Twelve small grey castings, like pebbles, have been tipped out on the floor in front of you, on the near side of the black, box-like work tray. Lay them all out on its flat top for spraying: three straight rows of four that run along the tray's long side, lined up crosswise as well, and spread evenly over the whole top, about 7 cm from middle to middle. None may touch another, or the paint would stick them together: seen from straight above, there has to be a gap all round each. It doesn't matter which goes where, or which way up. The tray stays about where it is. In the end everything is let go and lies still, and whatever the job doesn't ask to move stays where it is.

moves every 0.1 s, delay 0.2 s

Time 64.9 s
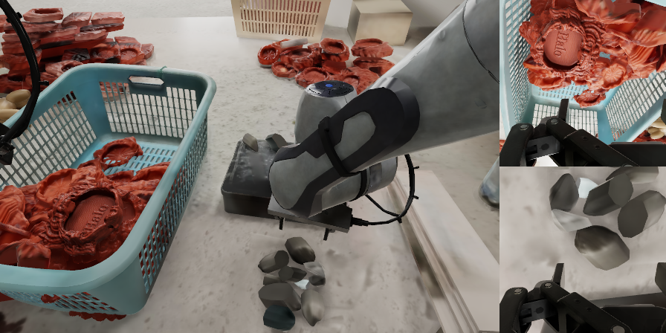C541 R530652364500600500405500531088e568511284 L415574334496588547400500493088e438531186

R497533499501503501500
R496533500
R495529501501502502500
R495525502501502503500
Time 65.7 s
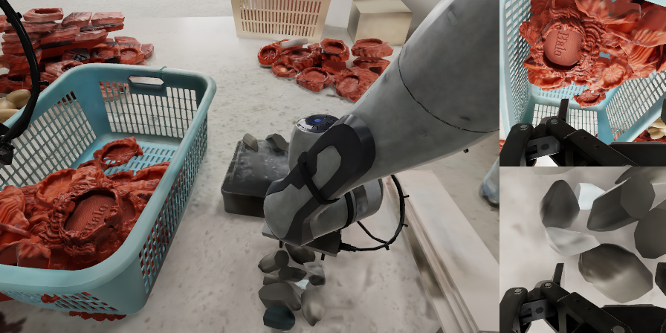C541 R530667362503600499407504536088e561516292 L415574334496588547400500493088e438531186

R497505503502500503500
R497503503502500503500
R497502503502500503500
R497502502501500503500
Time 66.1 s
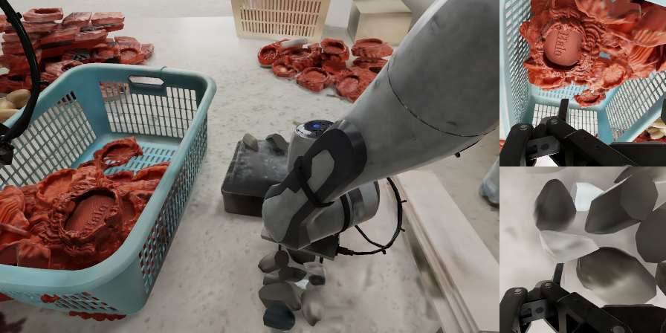C541 R530670363503600499407503537088e560518294 L415574334496588547400500493088e438531186

R497501502501500503500
R497501502501500503500
R498502502501500503500
hold
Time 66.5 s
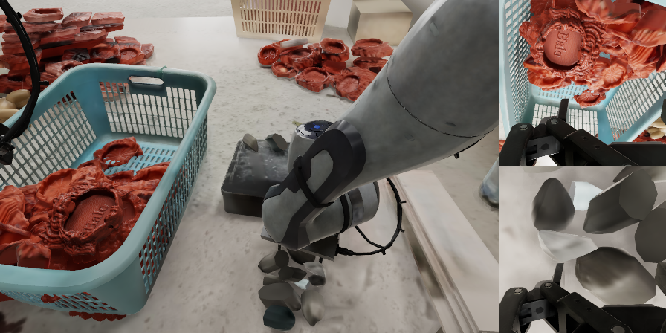C541 R530670363502600499407502537088e560518294 L415574334496588547400500493088e438531186

R500501499500500501460
R501501499500500500460
R501500499500500500460
R501499499500500500460
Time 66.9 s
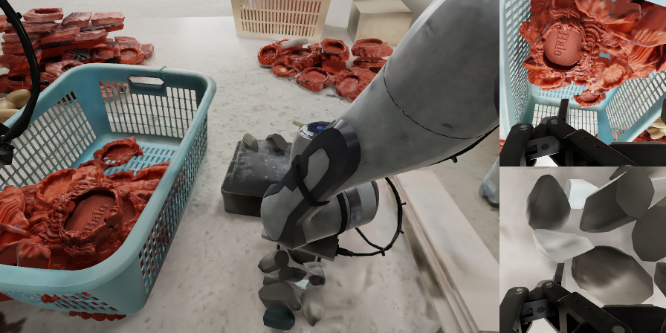C541 R529671364500600500407500537079e559518294 L415574334496588547400500493088e438531186

R501499499500500500460
R501499499500500500460
R501499499500500500460
hold
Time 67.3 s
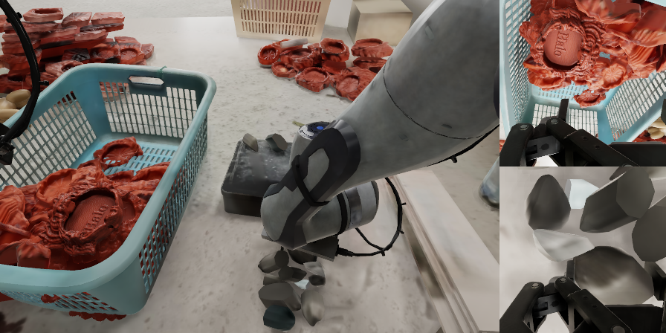C541 R529671364500600500407500537070e559518294 L415574334496588547400500493088e438531186

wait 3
R501494499
R501489499
R501478499
R501468498
R502455497
R503445495
R504441494
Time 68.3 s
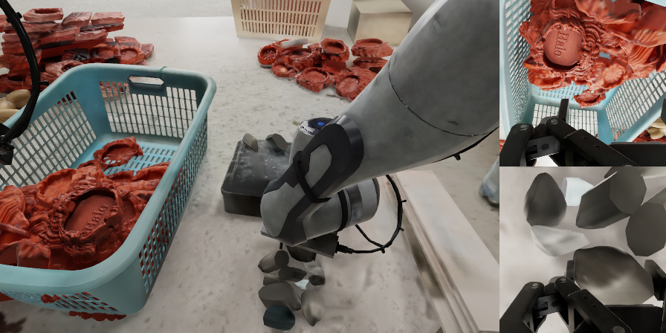C541 R528667365499600500407499538070e561517292 L415574334496588547400500493088e438531186

R505440493
R505456493
R506473493500501497490
R507487494500501497490
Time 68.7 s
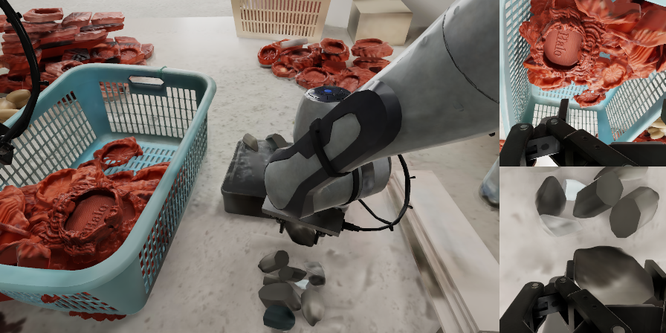C541 R528653365497600500407498537070e567511285 L415574334496588547400500493088e438531186

R507496495500501496490
R507498496500501496490
R506496498500501496490
R504496498500501496490
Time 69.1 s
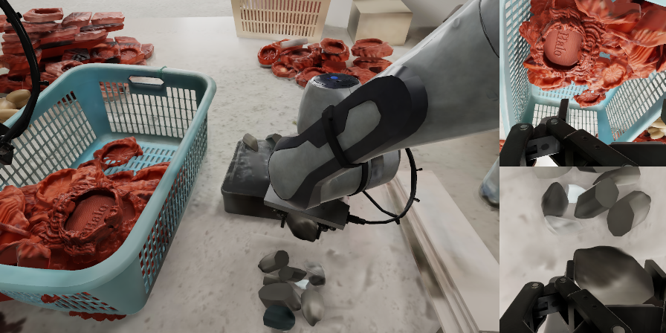C541 R528649364497600500407497537070e570509282 L415574334496588547400500493088e438531186

R502495499
R501495499
R500496501
R500497501
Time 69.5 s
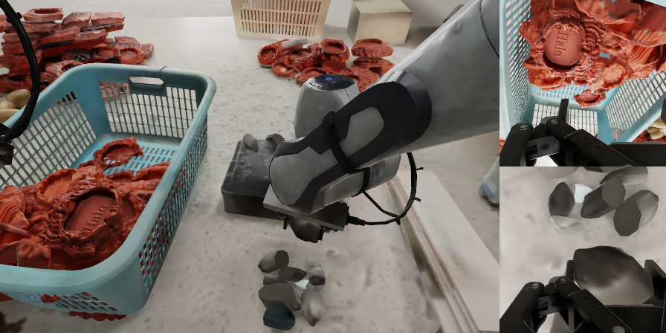C541 R529649363500600500407500537070e570509281 L415574334496588547400500493088e438531186

hold
hold
hold
hold
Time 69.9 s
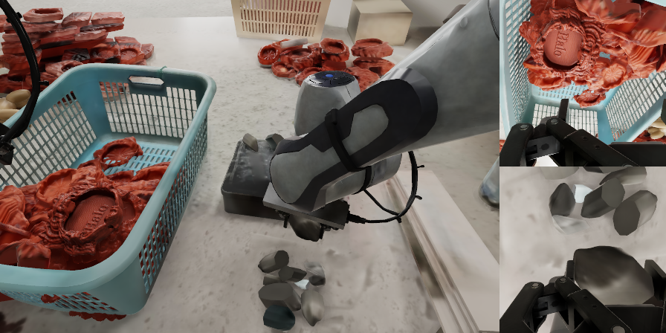C541 R529648363501600500407501537070e571509281 L415574334496588547400500493088e438531186

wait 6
R501493510500505500490
R502485518500510500490
R504476530500514500490
R507470539500515500490
R508470544500515500490
R508473546500514500490
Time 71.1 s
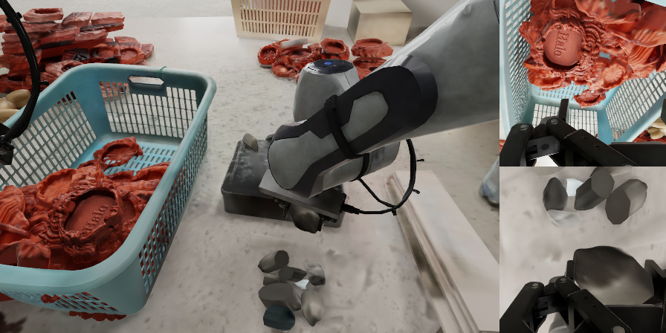C541 R529643367500600500411501546070e571509281 L415574334496588547400500493088e438531186

R507480543500512500490
R505487545500511500490
R504492548499511500490
R503494551499511500490
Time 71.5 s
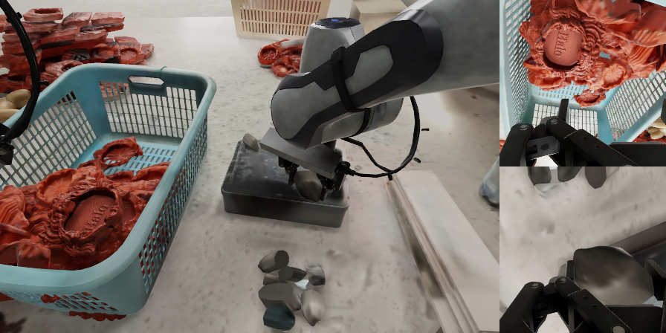C541 R532632379500600501418500558070e571509282 L415574334496588547400500493088e438531186

R500499540499508501490
R498502542499505502490
R497504543498503503490
R498503548498502503490
